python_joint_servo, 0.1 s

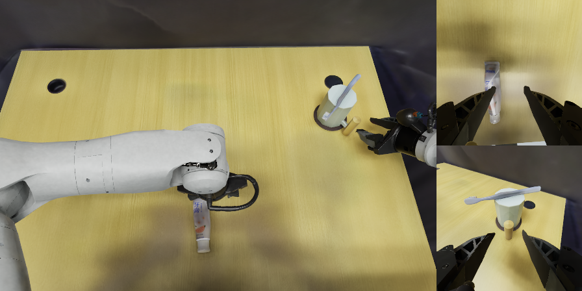R joints -56 -16 33 -74 60 9 31, 512 -396 94, 66 40 -64, 52 -86 0, 59. L joints 12 -60 11 -108 -161 6 73, 332 10 85, 5 -7 -100, 4 -100 7, 59. Camera 107 7 818, 44 -1 -90, -2 -100 0
right.servo_j([-0.973, -0.281, 0.573, -1.293, 1.044, 0.160, 0.537])
right.gripper.move(0.059)
left.servo_j([0.209, -1.042, 0.187, -1.886, -2.806, 0.109, 1.274])
left.gripper.move(0.059)

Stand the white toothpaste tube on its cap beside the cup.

right.gripper.move(0.060)
left.servo_j([0.191, -0.994, 0.207, -1.949, -2.888, 0.086, 1.327])
left.gripper.move(0.060)
